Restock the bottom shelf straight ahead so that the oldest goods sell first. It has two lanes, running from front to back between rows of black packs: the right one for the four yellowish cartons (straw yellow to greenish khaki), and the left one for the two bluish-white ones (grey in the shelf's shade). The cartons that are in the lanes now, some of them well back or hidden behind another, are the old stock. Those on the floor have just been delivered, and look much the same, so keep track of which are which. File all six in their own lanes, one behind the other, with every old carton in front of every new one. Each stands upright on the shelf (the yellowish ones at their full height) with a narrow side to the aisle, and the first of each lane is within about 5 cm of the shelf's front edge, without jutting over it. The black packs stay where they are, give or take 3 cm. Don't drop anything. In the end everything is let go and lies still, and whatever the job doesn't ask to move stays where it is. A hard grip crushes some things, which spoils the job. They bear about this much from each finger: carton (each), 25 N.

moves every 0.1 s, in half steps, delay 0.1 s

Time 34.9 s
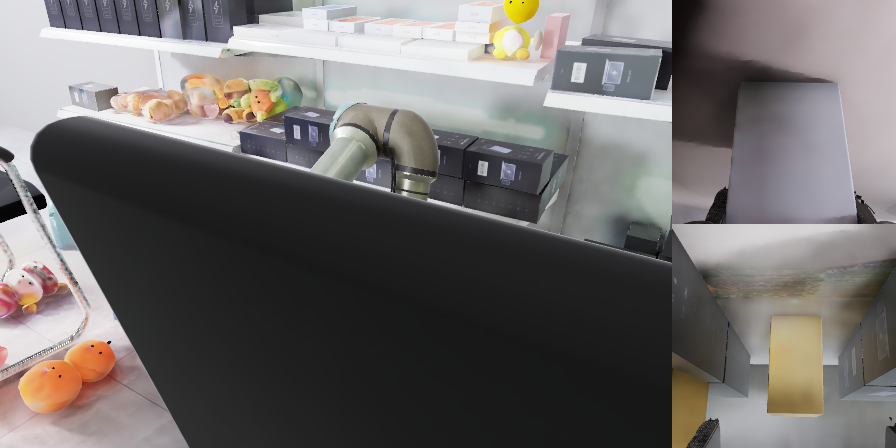C527 R547684579556537574420502559085 L353738631500561579400500500059

R362458484501498499500 L500460500
R362460511504496499500 L499440499
R369464518506494500500 L499434501
R400472519506494500500 L497456500
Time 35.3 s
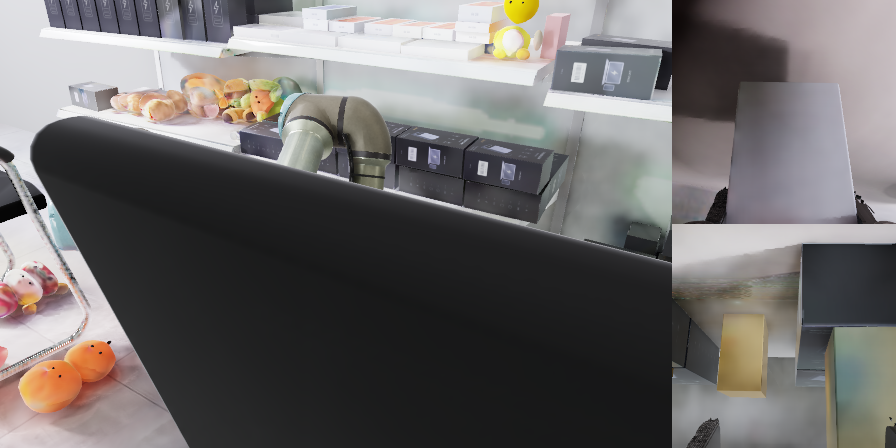C527 R522677576555536576419501558085 L353731631500561579400500500059

R424478516 L499480501
R463488507
R483492505
hold
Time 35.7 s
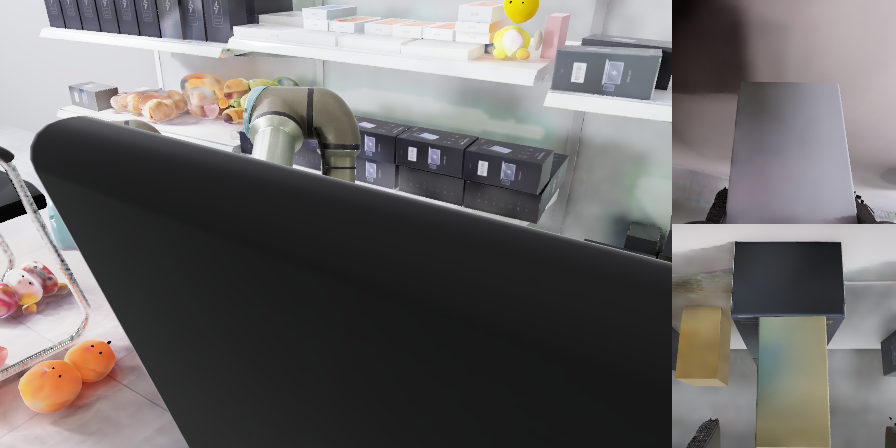C527 R509674578553535578417500556085 L353727631500561579400500500059

hold
R513502520
R528504542503500497500
R549510570504500496500
R558516583506500495500
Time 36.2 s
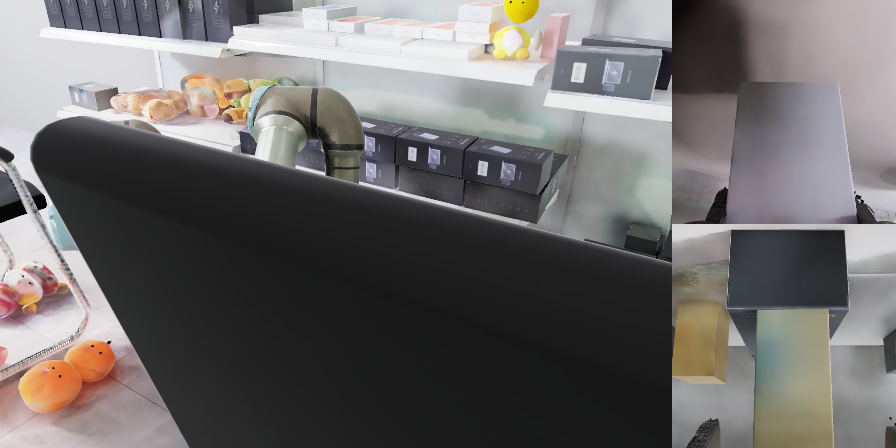C527 R513674583553533578417500556085 L353727631500561579400500500059

R555518577
R545514562
R530510541
R523508530
